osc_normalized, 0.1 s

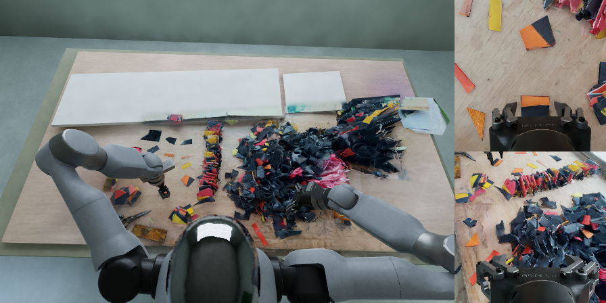R 315 -255 168, 26 52 -82, 90 -43 1, 101. L 382 278 14, -1 -1 -100, -83 -56 1, 68. Camera -15 -10 1230, 46 -1 -89, 2 -100 2

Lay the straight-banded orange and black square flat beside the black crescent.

[0.000, 0.000, 0.000, 0.000, 0.000, 0.000, -0.99, 0.001, -0.003, -0.008, 0.000, 0.000, 0.000, -0.34]
